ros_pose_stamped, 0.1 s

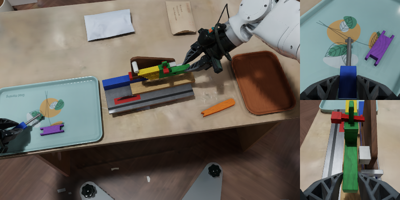R 520 -134 118, -8 70 -71, 99 11 -1, 18. L 419 402 48, 35 -49 -80, -80 -61 2, 21. Camera 87 43 824, 43 -6 -90, -14 -99 0
right_pose: {position: {x: 0.5197, y: -0.1342, z: 0.1183}, orientation: {x: -0.617, y: -0.688, z: -0.253, w: 0.286}}
right_gripper: {position: 0.0177}
left_pose: {position: {x: 0.4188, y: 0.4021, z: 0.0485}, orientation: {x: 0.851, y: -0.418, z: 0.281, w: 0.149}}
left_gripper: {position: 0.0214}

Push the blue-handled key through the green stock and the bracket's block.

right_pose: {position: {x: 0.5200, y: -0.1345, z: 0.1184}, orientation: {x: -0.616, y: -0.689, z: -0.253, w: 0.286}}
right_gripper: {position: 0.0000}
left_pose: {position: {x: 0.4087, y: 0.3354, z: 0.0749}, orientation: {x: 0.883, y: -0.384, z: 0.239, w: 0.124}}
left_gripper: {position: 0.0000}
